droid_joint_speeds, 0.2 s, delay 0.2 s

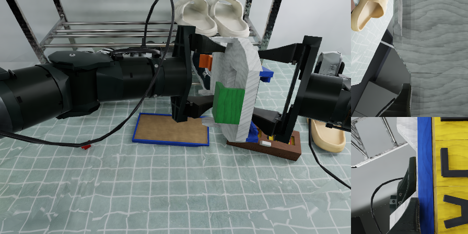R joints 20 60 -43 95 37 11, 264 -70 327, 54 83 -16, -40 8 -91, 74. L joints -31 80 -62 -93 31 -13, 302 -39 313, 39 -89 -24, 41 -7 91, 76. Camera 2 35 527, 69 0 -72, -1 -100 0

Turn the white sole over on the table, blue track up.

[0.00, 0.00, 0.01, 0.01, 0.00, -0.01, 0.48, 0.00, 0.00, 0.00, 0.00, 0.00, 0.00, 0.01]
